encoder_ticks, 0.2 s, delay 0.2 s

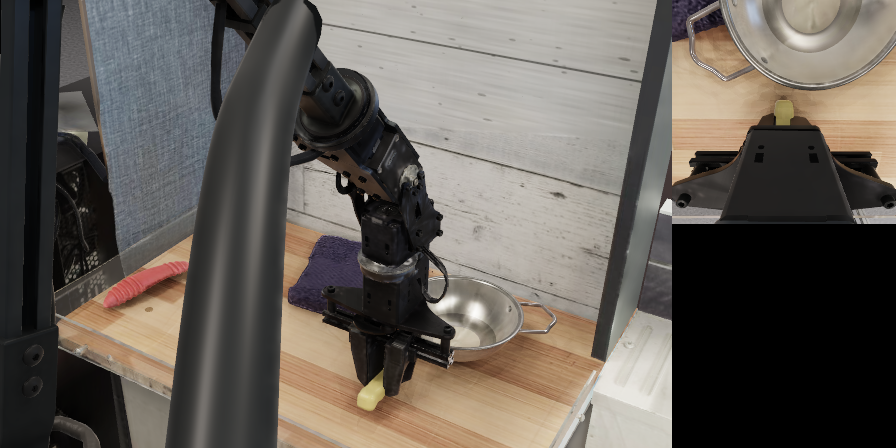R joints -5 13 35 0 39 -7, 274 -27 23, 0 -1 -100, 1 -100 1, 13. Camera -137 -254 409, 73 48 -49, 55 -84 0
1993,2198,2448,2051,2488,1973,13

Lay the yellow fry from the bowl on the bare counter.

1998,2209,2450,2051,2476,1978,28
